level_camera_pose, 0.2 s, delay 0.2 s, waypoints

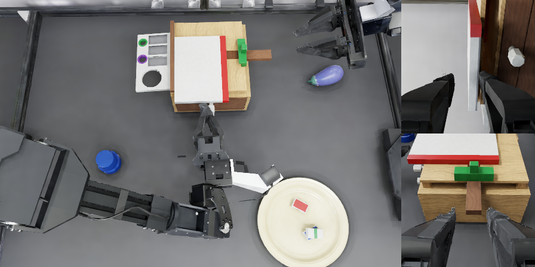R 184 529 354, -95 31 -2, -2 1 100, 29. L 3 565 221, -6 0 100, 2 100 0, 23. Camera 679, -1 95 30, 100 1 0
R546632338405531498498501600029 L501641305494500600502600500023

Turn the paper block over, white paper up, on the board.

R546632338405531498499501600030 L500641305496512599500599488024
